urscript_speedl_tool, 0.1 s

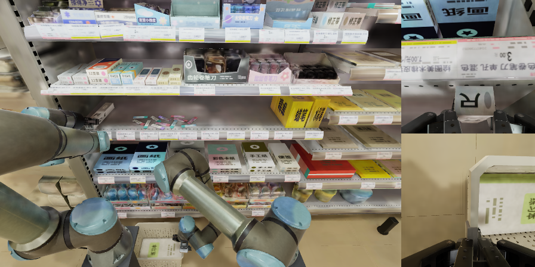R -90 1164 554, -13 97 20, -99 -13 -2, 4. L -506 475 772, 4 54 84, -100 0 4, 37. Camera 1316, 1 57 82, 100 -1 0

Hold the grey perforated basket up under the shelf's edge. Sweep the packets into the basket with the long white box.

speedl(in_tool([0.006, 0.030, -0.049, 0.00, 0.00, 0.00]), a=5) # right
rq_move(255) # right
speedl(in_tool([0.000, 0.000, 0.000, 0.00, 0.00, 0.00]), a=5) # left
rq_move(255) # left
